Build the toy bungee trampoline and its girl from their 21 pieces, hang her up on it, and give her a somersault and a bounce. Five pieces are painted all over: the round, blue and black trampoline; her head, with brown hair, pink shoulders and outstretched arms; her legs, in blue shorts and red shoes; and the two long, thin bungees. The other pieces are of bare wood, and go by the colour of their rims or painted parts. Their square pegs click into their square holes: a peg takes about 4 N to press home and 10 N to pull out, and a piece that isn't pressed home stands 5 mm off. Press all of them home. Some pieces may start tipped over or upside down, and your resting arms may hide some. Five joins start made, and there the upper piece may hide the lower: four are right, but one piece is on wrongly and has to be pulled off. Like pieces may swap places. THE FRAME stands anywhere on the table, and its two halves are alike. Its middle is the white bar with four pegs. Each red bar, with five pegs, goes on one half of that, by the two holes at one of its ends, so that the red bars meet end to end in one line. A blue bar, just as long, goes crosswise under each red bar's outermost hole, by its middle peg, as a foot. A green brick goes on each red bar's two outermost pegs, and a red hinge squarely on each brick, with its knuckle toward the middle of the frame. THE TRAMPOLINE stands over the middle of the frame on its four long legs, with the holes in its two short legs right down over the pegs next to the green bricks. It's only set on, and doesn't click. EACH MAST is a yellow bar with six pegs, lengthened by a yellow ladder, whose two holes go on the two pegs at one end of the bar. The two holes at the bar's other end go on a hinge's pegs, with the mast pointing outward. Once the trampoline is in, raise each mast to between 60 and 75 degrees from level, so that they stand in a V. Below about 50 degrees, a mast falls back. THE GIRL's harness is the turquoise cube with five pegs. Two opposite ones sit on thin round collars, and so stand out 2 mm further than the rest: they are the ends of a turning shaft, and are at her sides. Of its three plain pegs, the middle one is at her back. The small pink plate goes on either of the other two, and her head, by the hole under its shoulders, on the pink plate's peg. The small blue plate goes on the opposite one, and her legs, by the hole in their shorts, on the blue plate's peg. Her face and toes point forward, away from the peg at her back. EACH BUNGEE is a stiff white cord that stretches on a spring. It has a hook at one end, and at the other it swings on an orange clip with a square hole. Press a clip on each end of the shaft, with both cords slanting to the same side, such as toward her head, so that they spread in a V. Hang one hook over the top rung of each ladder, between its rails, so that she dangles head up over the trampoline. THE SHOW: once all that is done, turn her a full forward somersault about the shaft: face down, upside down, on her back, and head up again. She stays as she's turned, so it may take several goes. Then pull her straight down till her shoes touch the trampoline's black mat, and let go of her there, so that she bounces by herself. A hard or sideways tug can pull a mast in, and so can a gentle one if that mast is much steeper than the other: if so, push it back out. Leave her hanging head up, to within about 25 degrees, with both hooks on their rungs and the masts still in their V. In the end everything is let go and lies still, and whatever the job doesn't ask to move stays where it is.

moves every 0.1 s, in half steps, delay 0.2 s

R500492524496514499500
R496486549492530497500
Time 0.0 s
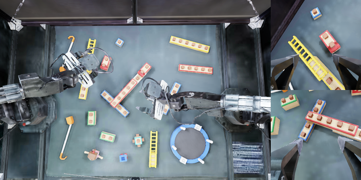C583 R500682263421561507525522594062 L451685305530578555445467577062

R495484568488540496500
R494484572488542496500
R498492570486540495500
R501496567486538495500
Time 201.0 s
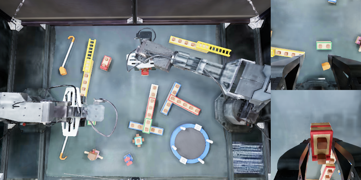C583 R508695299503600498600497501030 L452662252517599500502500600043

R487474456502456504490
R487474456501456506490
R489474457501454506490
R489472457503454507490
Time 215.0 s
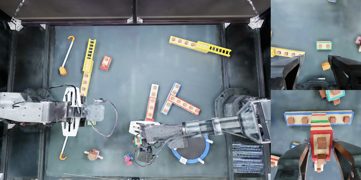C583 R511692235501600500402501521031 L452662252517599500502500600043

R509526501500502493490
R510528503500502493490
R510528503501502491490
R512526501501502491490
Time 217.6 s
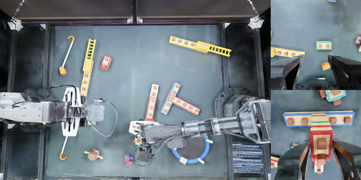C583 R511693234501600500402501522030 L452662252517599500502500600043

R497494500
R497494500
R497494500
R497494500
R497494500
R497494500
R497494500
R497494500
R497494500
R497494500
R497494500
R499496502
R497494500
R497494500
R497494500
R499496502
hold
R499496502
R500496503
R502496504500500500490
R503502502
R503508502500500497490
R508514503
R509520504500500493490
R512526504500500493490
R514530505501500491490
R511528505500500493490
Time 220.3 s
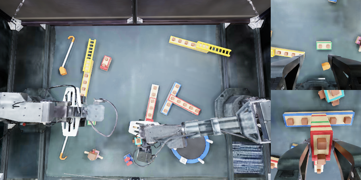C583 R510693234501600500403501522030 L452662252517599500502500600043

R514530505501500491490
R516534505503500490490
R518538506501500488490
R518540506501500488490
R518540506501500488490
R518538506501500488490
R518538506501500488490
R518536506503500490490
R518536506503500490490
R518538506501500488490
R518538506501500488490
R518538506501500488490
R518538506501500488490
R518538506501500488490
R506512505501500496490
R493488503500500503490
R496494502
R498496503
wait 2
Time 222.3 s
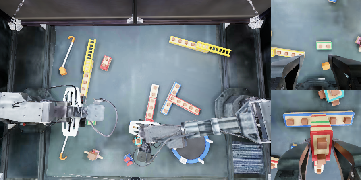C583 R510693234501600500402501522030 L452662252517599500502500600043

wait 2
R503506502500500497490
R509516504502502494490
R512524504501502491490
R515530503501502491490
R515532503501500491490
R515534503501500491490
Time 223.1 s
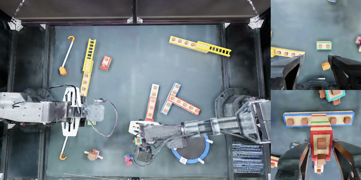C583 R511693234501600500402501522030 L452662252517599500502500600043

R516532505501502491490
R516532505501502491490
R509522504500500493490
R503510502500500497490
R502502501500502500490
R496490499500502503490
R494490501
R497494500
R500496500499500502515
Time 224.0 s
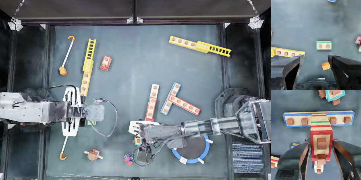C583 R510693235501600500403501522030 L452662252517599500502500600043

R500498500500500500515
R500500500500500500512
hold
hold
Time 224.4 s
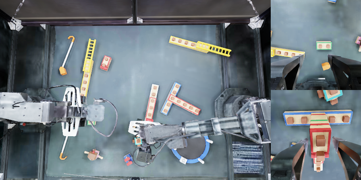C583 R510692235500600500403500523043 L452662252517599500502500600043

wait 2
R502476501
R502448501
R514424505500512500500
R526416512500526503500
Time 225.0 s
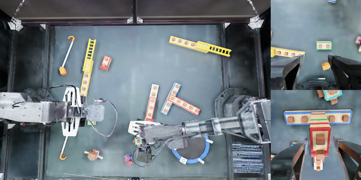C583 R510689235500600500403500523044 L452662252517599500502500600043

R537434517500536503500
R541454518500540503500
R548476520500540500500
R552488520500540500500
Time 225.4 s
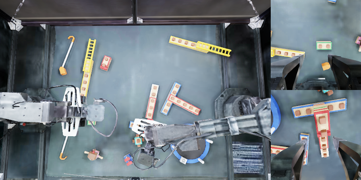C583 R514676236498600501408498538044 L452662252517599500502500600043

R552498520500542500500
R550502519500542500500
R549508521500542500505
R549512518500542500505
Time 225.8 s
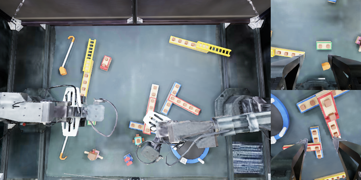C583 R521672239496600501419496558044 L452662252517599500502500600043

R549514518501542498505
R549516518501540498500
R549522518500540500500
R549524518500542500500
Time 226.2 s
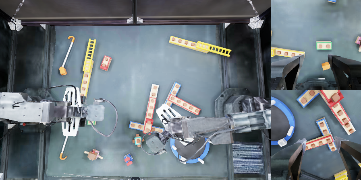C583 R530672242494600502440495579050 L452662252517599500502500600043

R548528515500542500500
R548530515500542500500
R547532517500540500506
R547534517498540499506
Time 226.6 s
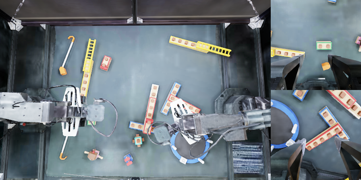C583 R538673244492600503463494593050 L452662252517599500502500600043

R549538518498542499506
R548538515498542499500
R548542515498542499500
R549544514498540499500
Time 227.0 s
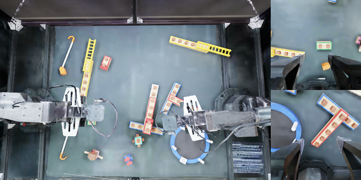C583 R545677246491600504485495599057 L452662252517599500502500600043

R551548515500540500500
R551550515500540500500
R548552515498540499500
R544552515498536499500
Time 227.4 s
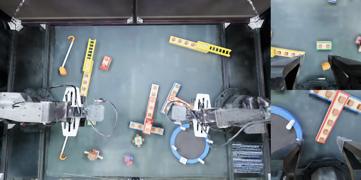C583 R554682249489599505514497599059 L452662252517599500502500600043

R536544511500528497500
R527540507501520496500
R524540508499514494500
R521538505499512494500
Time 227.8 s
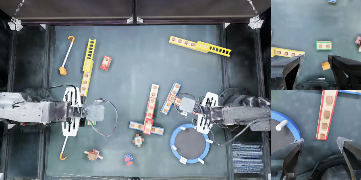C583 R560688250487599506535499594059 L452662252517599500502500600043

R520534507501512496500
R518532506501510496500
R518532506502508494500
R516530505500508493500
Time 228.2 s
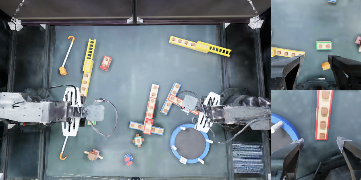C583 R562692251487599506541500591059 L452662252517599500502500600043

R516530505499508494500
R514526505500506493500
R514520505500504493500
R510516503502502494500
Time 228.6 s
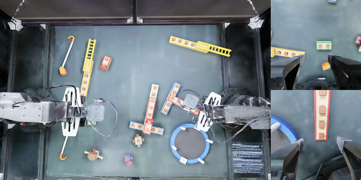C583 R563694251487599506545501589059 L452662252517599500502500600043

R512518504502502494500
R510516503502500494500
R510516503500500493500
R510516503500500493500
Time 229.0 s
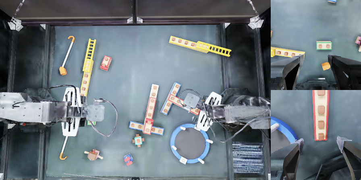C583 R563694252486599506547501588059 L452662252517599500502500600043

R510516503500500493500
R510516503500500493500
R510516503503500492500
R510516503503498492500
R509516501500498493500
R509516501500498493500
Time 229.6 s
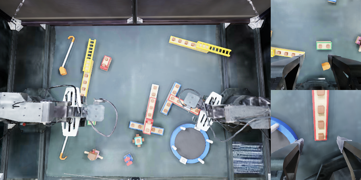C583 R563694252486599506547501588059 L452662252517599500502500600043

R509516501500500493500
R510516503502500494500
R510516503502500494500
R509516501502498494500
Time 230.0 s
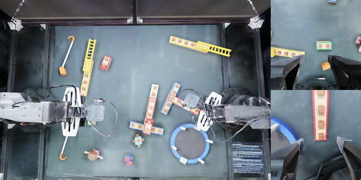C583 R563694252486599506547501588059 L452662252517599500502500600043

R509516501501500491500
R509516501501500491500
R509516501501500491500
R509516501500500493500
R509514501502500494500
R509514501502498494500
R509514501500498493500
R509516501500500493500
R509516501500500493500
R509516501502500494500
R509516501502500494500
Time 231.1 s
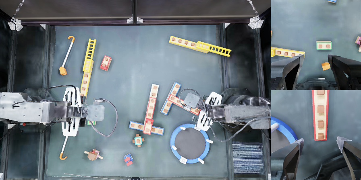C583 R564694252486599506547501588059 L452662252517599500502500600043

R506534505500498493500
R505550506500498493500
R505556506501498491500
R508544506501498491500
R511540505501498491500
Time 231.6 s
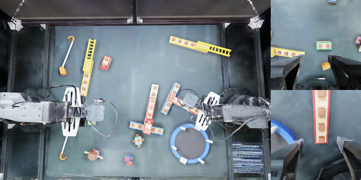C583 R563697252486599506547502588059 L452662252517599500502500600043

R511538505501498491500
R512538504500498493500
R512536504500500493500
R512536504501500491500
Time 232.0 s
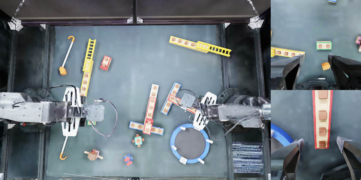C583 R562702252486599506546501589059 L452662252517599500502500600043

R514536505501500491500
R514534505501500491500
R515528503500500493500
R515522503500500493500
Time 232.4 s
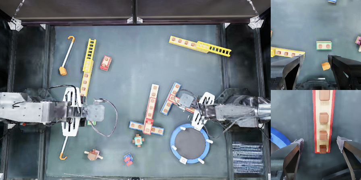C583 R562705252486599506546501589059 L452662252517599500502500600043

R515518503500500493500
R515518503501500491500
R516518502501500491500
R516516502501500491500
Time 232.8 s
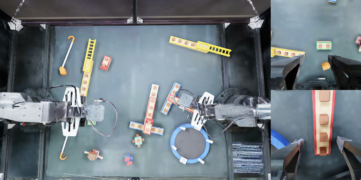C583 R561706252486599506546502589059 L452662252517599500502500600043

R516516502500498493500
R514516501500500493500
R514516501500500493500
R513516502502500494500
R513516502502500494500
R516516502500500493500
R516516502500500493500
R516516502500498493500
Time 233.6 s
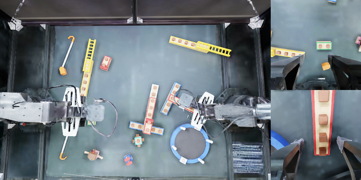C583 R561706253486599506546501589059 L452662252517599500502500600043

R514516501500498493500
R514516501500498493500
R514516501500500493500
R514516501500500493500
R513516502500500493500
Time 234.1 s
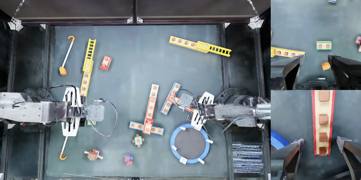C583 R561706253486599506546501589059 L452662252517599500502500600043

R513516502502498494500
R513516502500500493500
R516516502501498491500
R516516502501500491500
R516516502501500491500
R514516501500500493500
R514516501500500493500
R518520503501498491500
R522524501501498488500
R524530500502498487500
R522526501501498488500
R520522502501498488500
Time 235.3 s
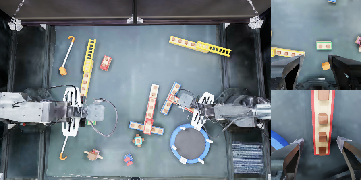C583 R562706253487599506546501589059 L452662252517599500502500600043

R519518501501500491500
R517518500501498491500
R517518500501498491500
R517516500500500493500
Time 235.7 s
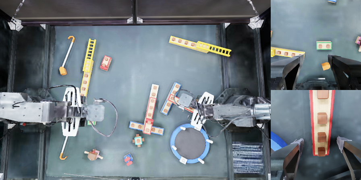C583 R563708253489599506546500589059 L452662252517599500502500600043

R517516500500500493500
R514516501500500493500
R517516500500500493500
R517516500501498491500
R516516502501498491500
R517516500500500493500
R516516499500500493500
R514516501500500493500
R514516501500500493500
R514516501500498493500
R514516501500498493500
R514516501500500493500
R514516501501498491500
R514516501501498491500
R517516500501498491500
R516514502500498493500
R514514501500500493500
R514514501500500493500
R514514501500498493500
R514514501500498493460
R514514501502498494460
R514514501502498494460
R514514501500498493470
R514514501500500493470
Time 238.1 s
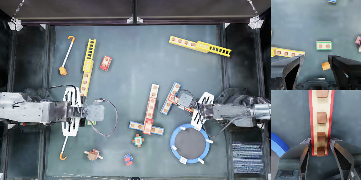C583 R563708253489599506546500589030 L452662252517599500502500600043

R514514501500500493470
R514514501500500493490
R514514501502498494490
R514514501502498494490
R514514501500500493490
R514514501500500493490
R514514501500500493490
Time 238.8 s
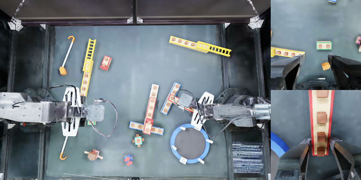C583 R563708253489599506546500589030 L452662252517599500502500600043

R514514501500498493490
R514514501500498493490
R514514501500500493490
R514514501500498493490
R514514501500498493490
R514514501502498494490
R514514501502498494490
R514514501500498493490
R514514501500500493490
R514514501500500493490
R514514501500498493490
R514514501500498493490
R514514501502498494490
R514514501502498494490
R516514502500498493490
R514514501500500493490
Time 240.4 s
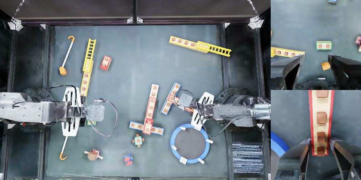C583 R563708253489599506546500589030 L452662252517599500502500600043

R514514501500500493490
R514514501502498494490
R514514501502498494490
R502468504501508496490
R489420505498516499490
R473412507496528499490
R465430511495536496490
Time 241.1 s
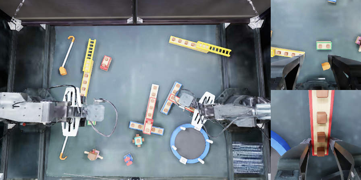C583 R563704253489599506548500588030 L452662252517599500502500600043

R459454515495540494490
R457466515495540494490
R454476519495540494490
R453482520496540492490
